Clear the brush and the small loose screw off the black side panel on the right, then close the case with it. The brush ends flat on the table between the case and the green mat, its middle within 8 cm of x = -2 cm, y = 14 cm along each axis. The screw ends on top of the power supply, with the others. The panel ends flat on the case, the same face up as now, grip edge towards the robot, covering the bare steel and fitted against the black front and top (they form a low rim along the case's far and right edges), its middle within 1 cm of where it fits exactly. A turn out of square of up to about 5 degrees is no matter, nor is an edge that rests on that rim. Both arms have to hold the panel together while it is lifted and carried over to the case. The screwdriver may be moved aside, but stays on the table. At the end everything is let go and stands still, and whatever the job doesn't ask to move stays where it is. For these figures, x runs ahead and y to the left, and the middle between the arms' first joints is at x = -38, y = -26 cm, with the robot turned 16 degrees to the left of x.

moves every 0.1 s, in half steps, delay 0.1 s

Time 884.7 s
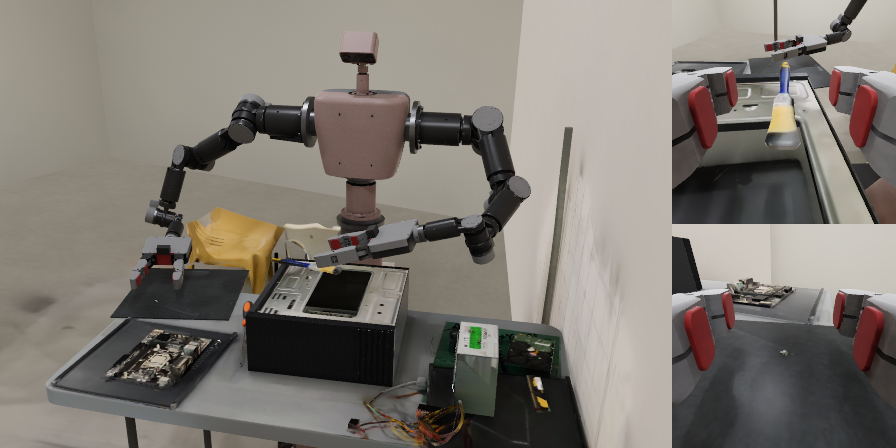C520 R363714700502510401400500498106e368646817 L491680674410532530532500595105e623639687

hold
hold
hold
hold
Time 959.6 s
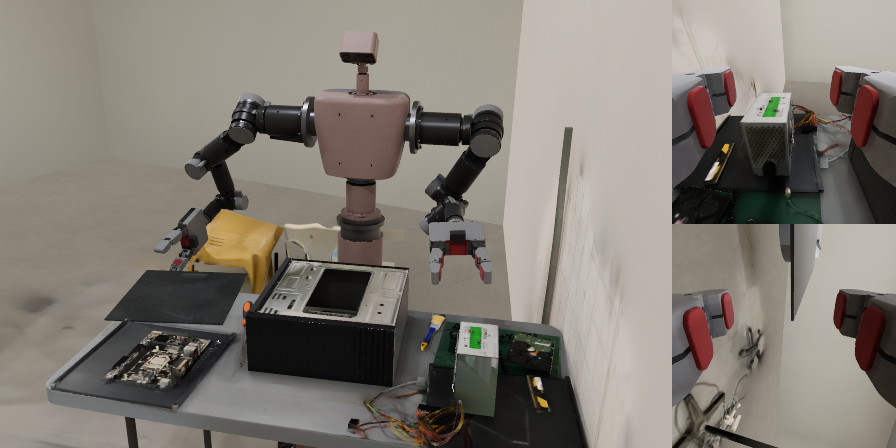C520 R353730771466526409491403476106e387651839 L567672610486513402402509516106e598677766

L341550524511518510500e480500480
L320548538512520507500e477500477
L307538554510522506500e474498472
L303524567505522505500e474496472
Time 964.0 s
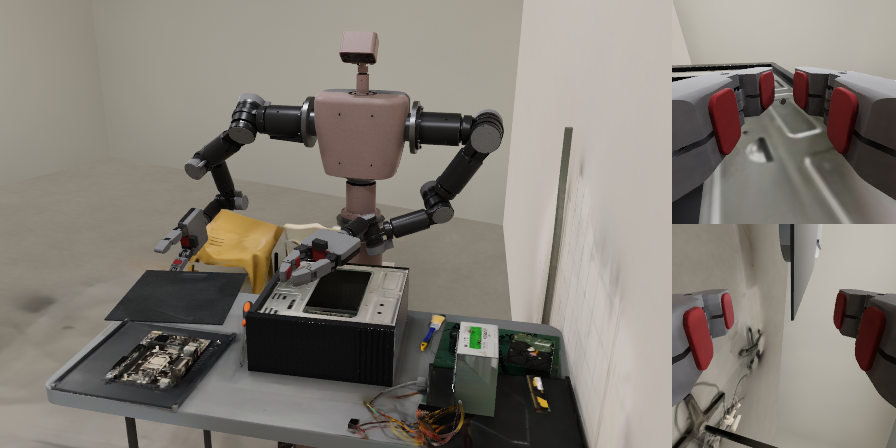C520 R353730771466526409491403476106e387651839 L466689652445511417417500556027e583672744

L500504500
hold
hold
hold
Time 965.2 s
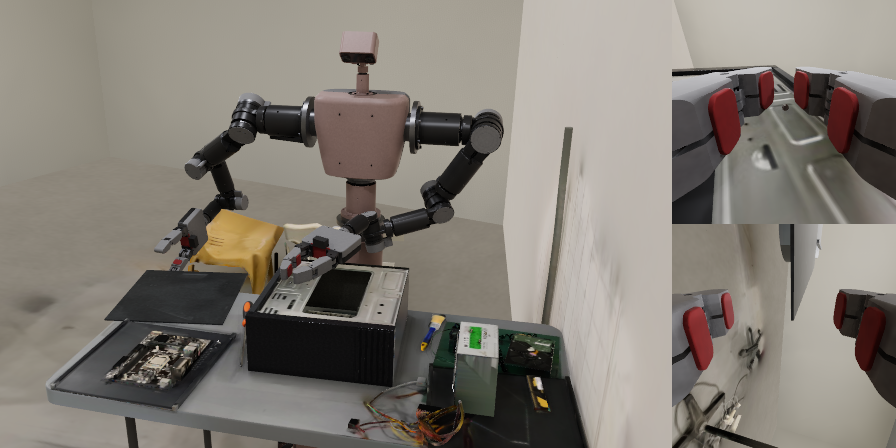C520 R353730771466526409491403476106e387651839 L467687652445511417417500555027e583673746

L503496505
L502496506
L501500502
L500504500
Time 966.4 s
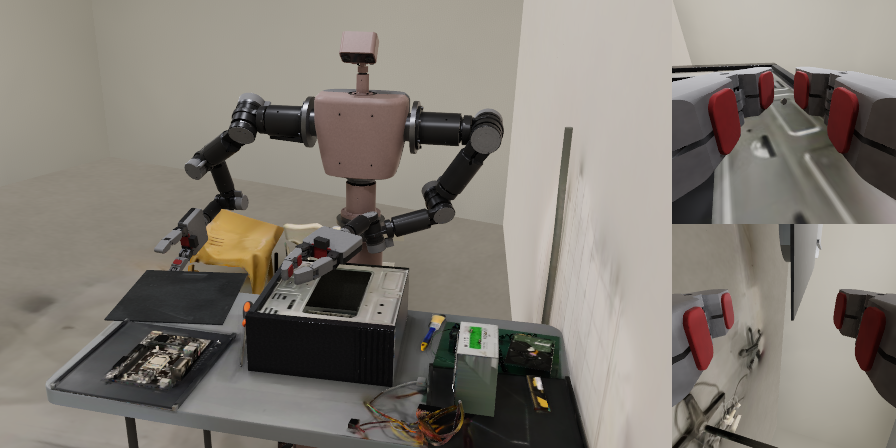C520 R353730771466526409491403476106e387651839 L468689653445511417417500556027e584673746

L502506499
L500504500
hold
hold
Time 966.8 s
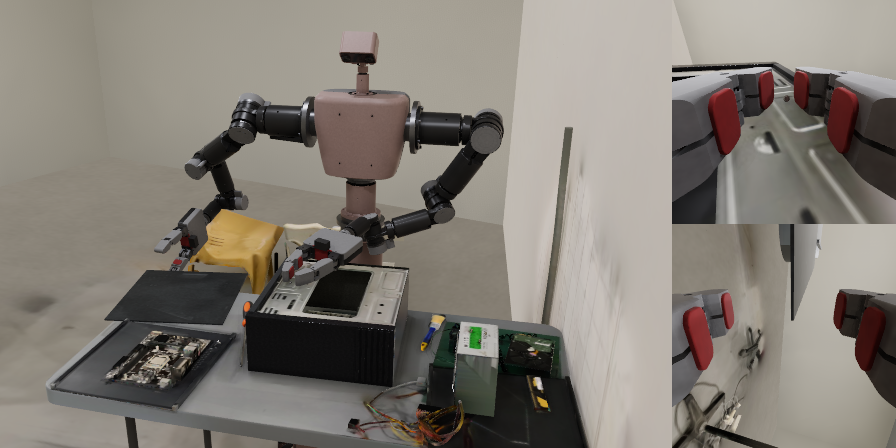C520 R353730771466526409491403476106e387651839 L468689653445511417417500555027e584673747

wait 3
L496500501500500500496
L494500502
L498500501500500500490
L500500500500500500489
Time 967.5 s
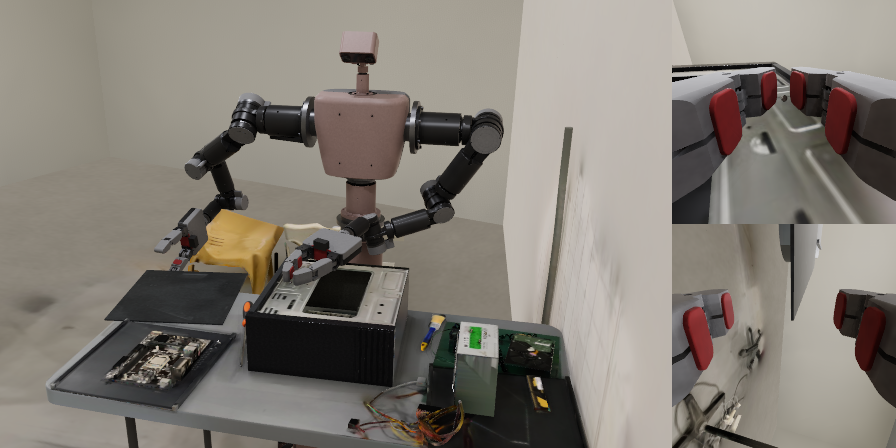C520 R353730771466526409491403476106e387651839 L467689653445511417417500556017e583673747

hold
hold
hold
L500492500
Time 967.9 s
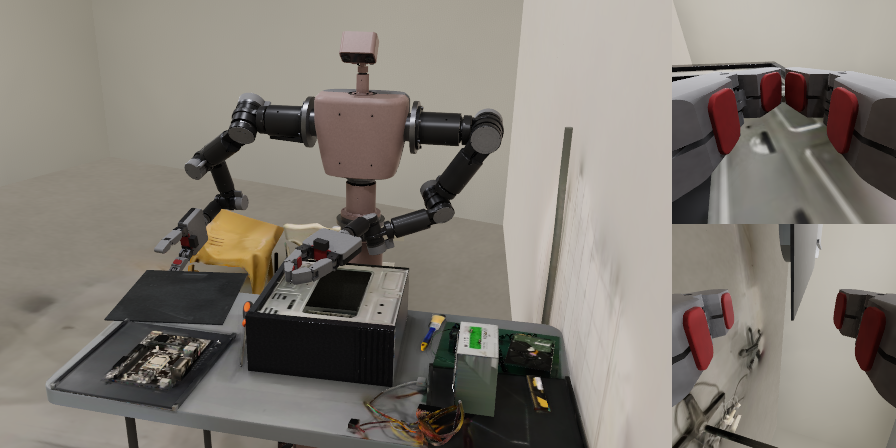C520 R353730771466526409491403476106e387651839 L467690653445511417417500556009e583673747

L500484500
L500478500
L500474500
L500474500
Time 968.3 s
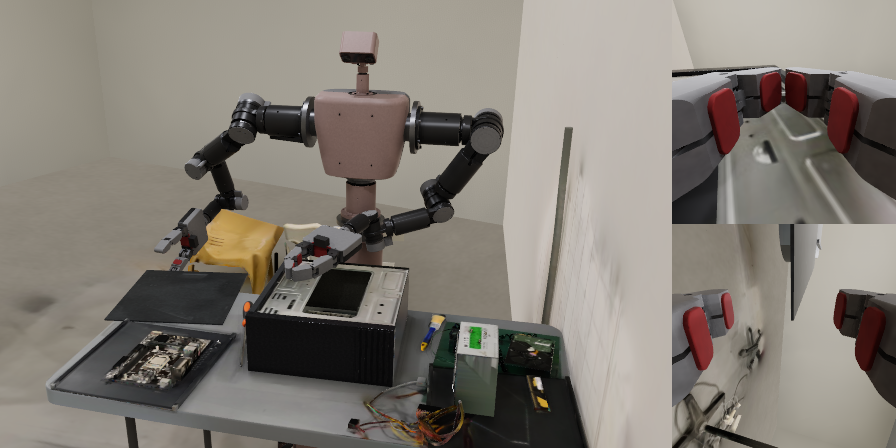C520 R353730771466526409491403476106e387651839 L468686653445511417417501555009e583673749

L500474500
L500472500
L500482500
L500494500
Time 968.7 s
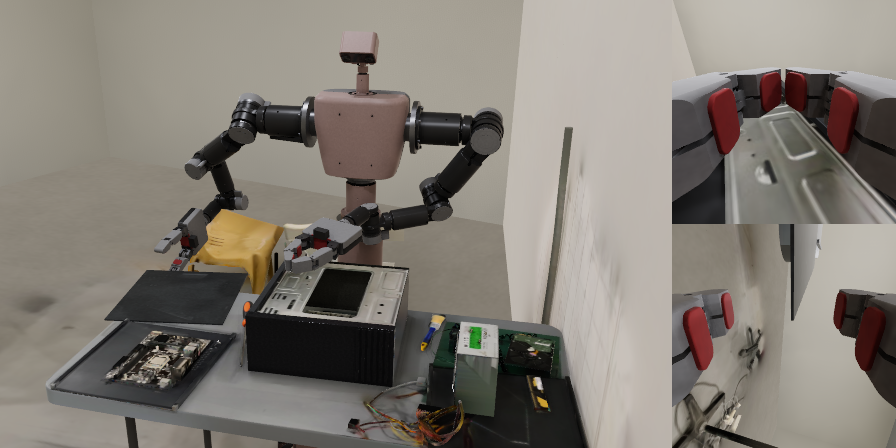C520 R353730771466526409491403476106e387651839 L467681653445511417417500555009e583673751

hold
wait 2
L500508500
L500514500
L500516500
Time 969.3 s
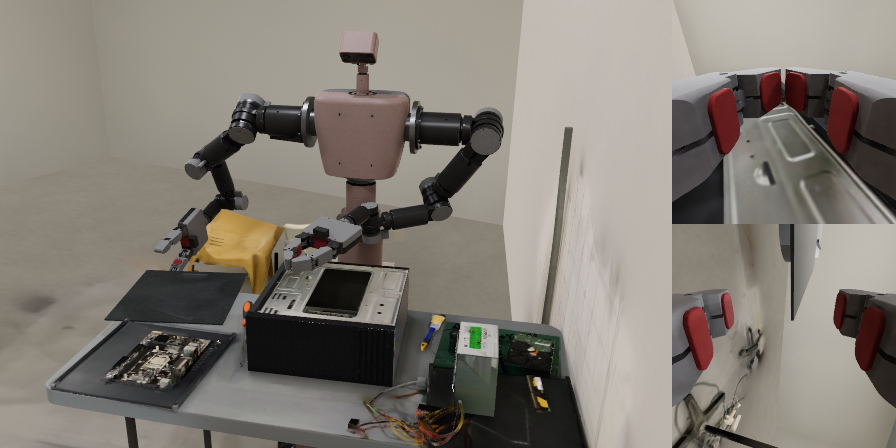C520 R353730771466526409491403476106e387651839 L467681653445511417417500556009e583673751

L500514500
L500514500
L500510500
L500510500
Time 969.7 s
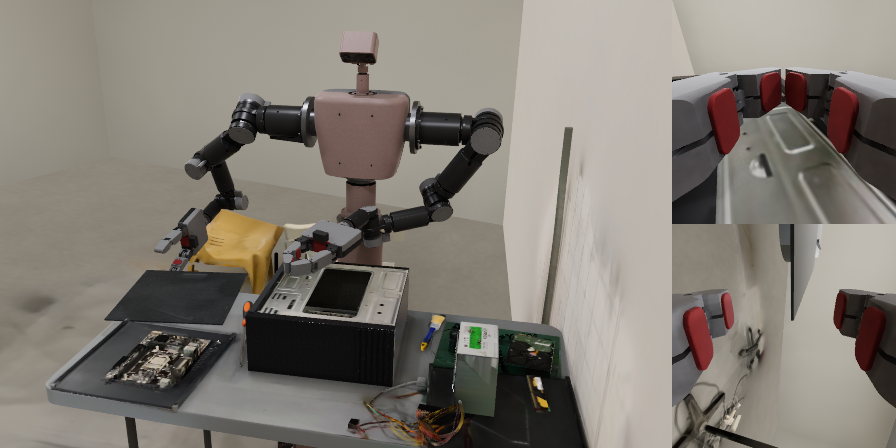C520 R353730771466526409491403476106e387651839 L467684653445511417417500556009e583673749

L500510500
L500508500
L500508500
L500508500
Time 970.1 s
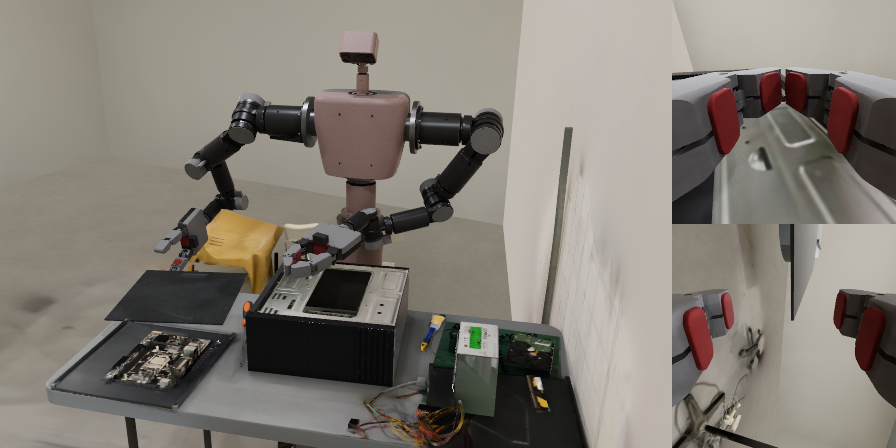C520 R353730771466526409491403476106e387651839 L467686653445511417417500556009e583673749

L500506500
L500504500
L500504500
L502506499
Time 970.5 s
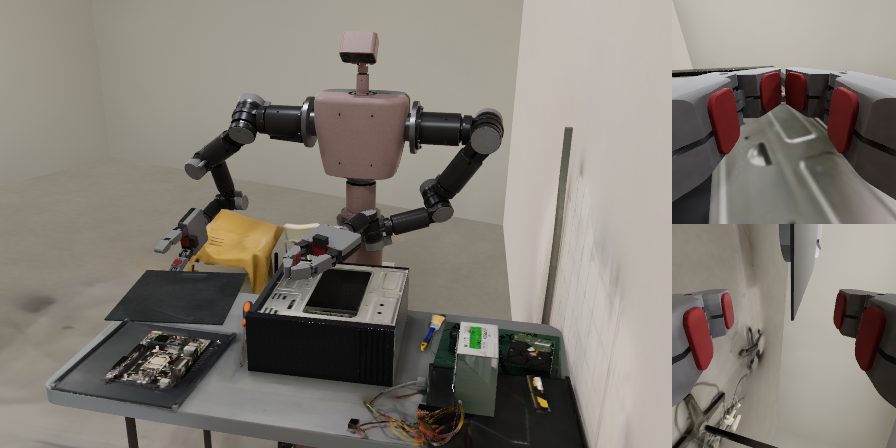C520 R353730771466526409491403476106e387651839 L467687653445511417417500556009e583673748

L502504499
L500504500
L500504500
L500504500
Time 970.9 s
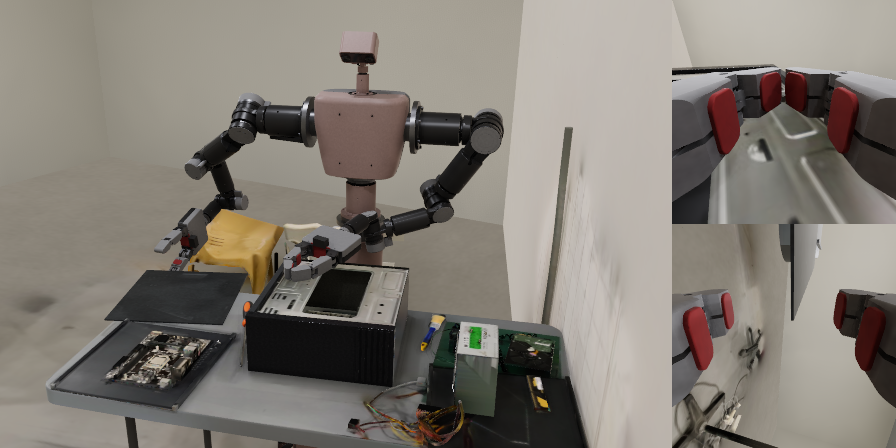C520 R353730771466526409491403476106e387651839 L467688653445511417417500556009e583673748

L500506500
L500504500
L500502500500500500520
L500504500500500500520
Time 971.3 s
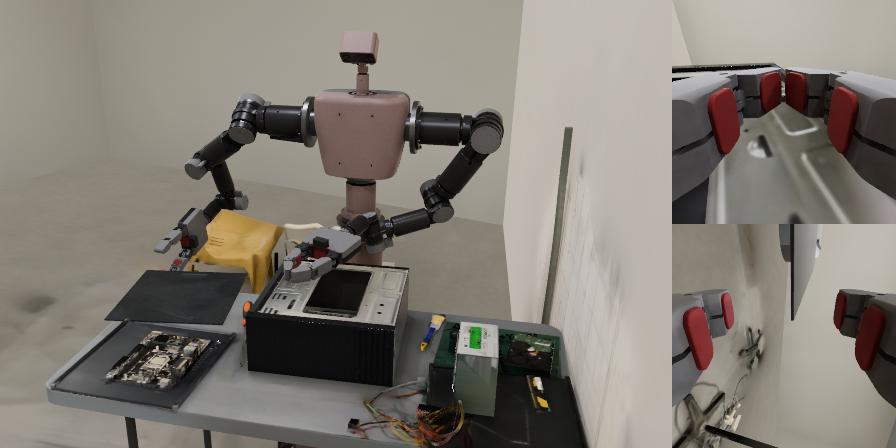C520 R353730771466526409491403476106e387651839 L467689653445511417417500556016e583673747

L500504500500500500505
L500504500
hold
hold
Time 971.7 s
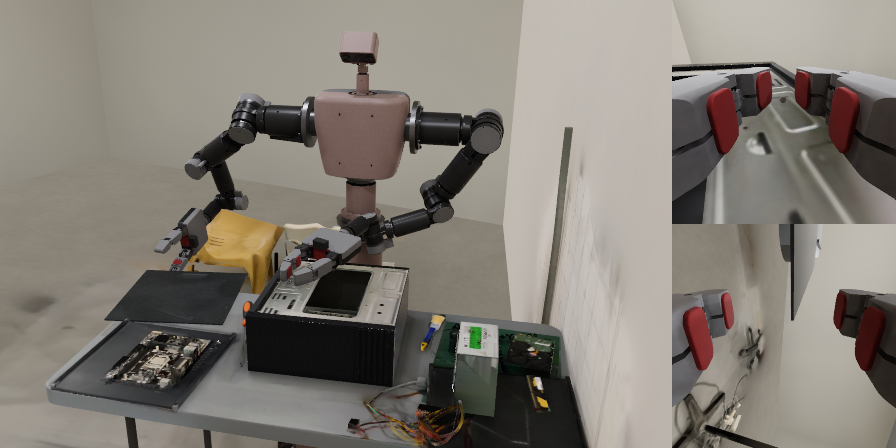C520 R353730771466526409491403476106e387651839 L467689653445511417417500556028e583673747

hold
hold
hold
hold
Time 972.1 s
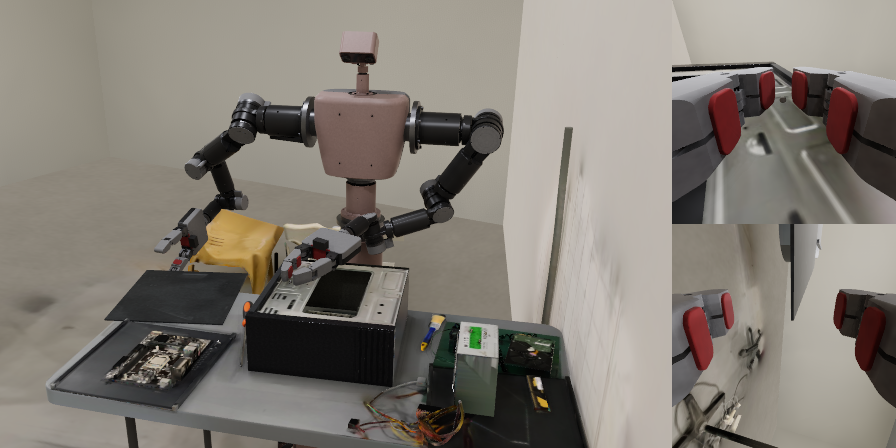C520 R353730771466526409491403476106e387651839 L467689653445511417417500556029e583673747

hold
hold
hold
hold
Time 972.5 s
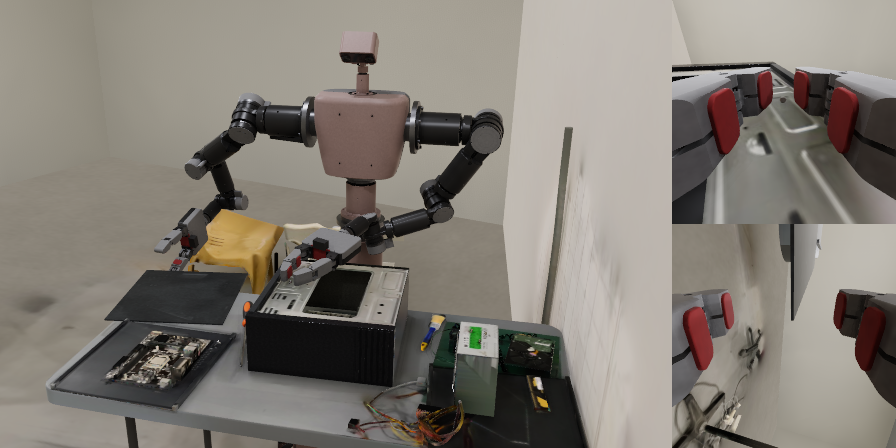C520 R353730771466526409491403476106e387651839 L467689653445511417417500556025e583673747

hold
hold
L500500500500500500505
hold
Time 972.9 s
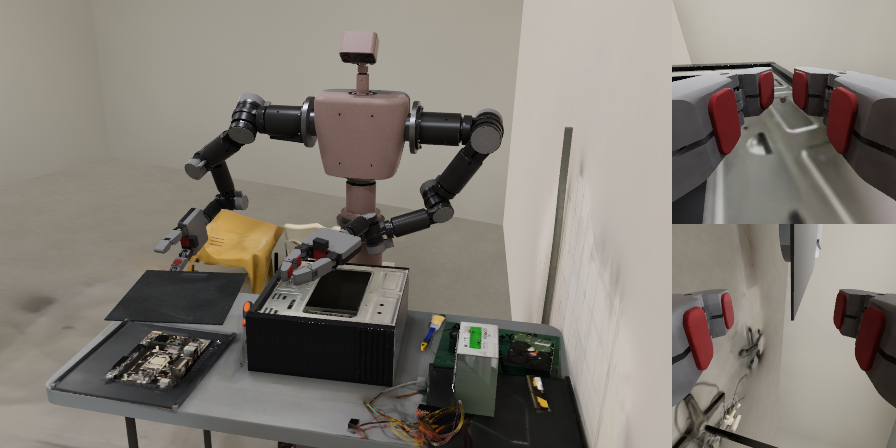C520 R353730771466526409491403476106e387651839 L467689653445511417417500556027e583673747

hold
hold
hold
hold
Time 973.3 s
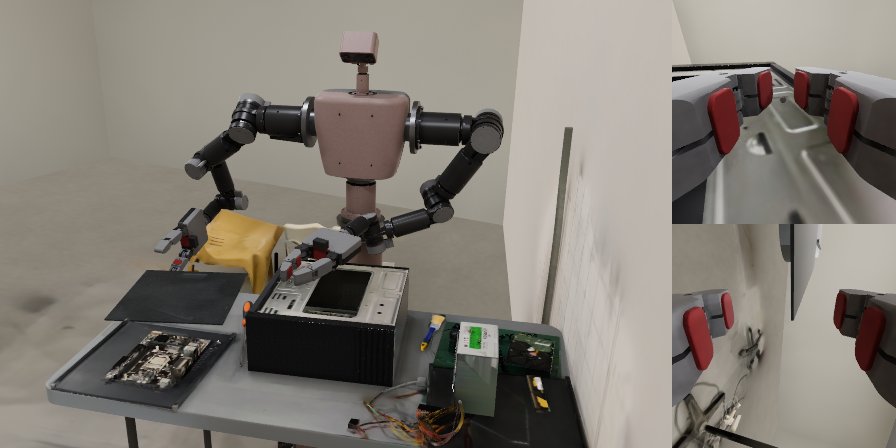C520 R353730771466526409491403476106e387651839 L467689653445511417417500556028e583673747

hold
hold
hold
L500500500500500500505
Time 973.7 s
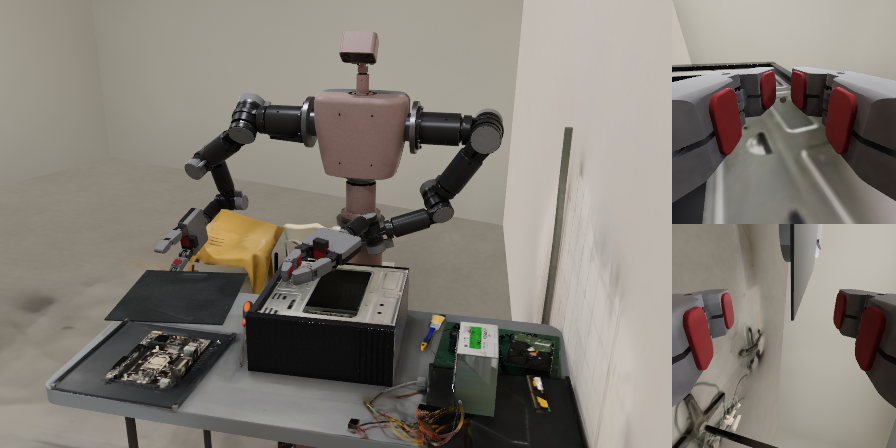C520 R353730771466526409491403476106e387651839 L467689653445511417417500556025e583673747

hold
hold
hold
hold
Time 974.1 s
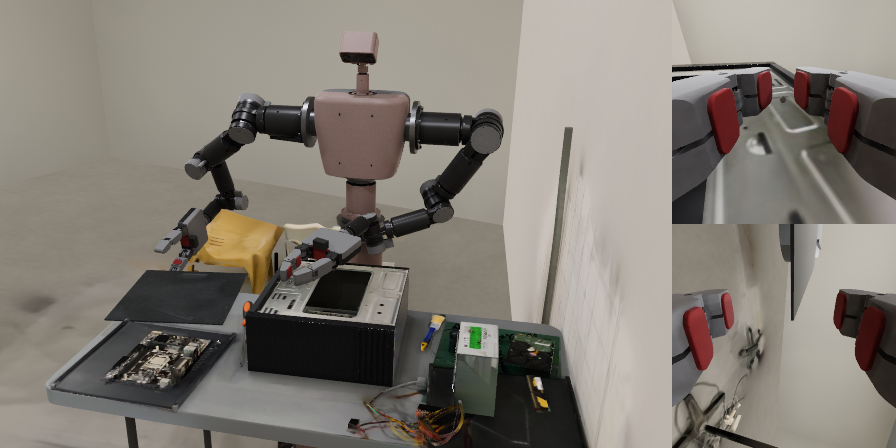C520 R353730771466526409491403476106e387651839 L467689653445511417417500556029e583673747

L500502500
L500502500500500500485
L500500500500500500486
hold
